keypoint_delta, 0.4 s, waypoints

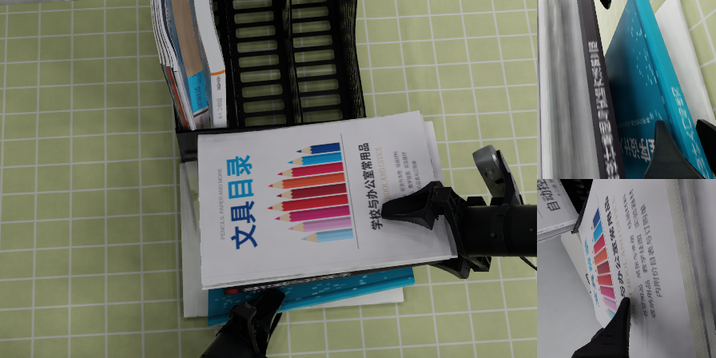R 166 953 230, -82 56 13, 48 79 -38, 81. L 5 1020 149, 54 43 72, -10 88 -46, 27. Camera 1071, 0 96 30, 100 0 0

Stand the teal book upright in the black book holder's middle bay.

R501503501519533491485474512 L504499500500469519495516492
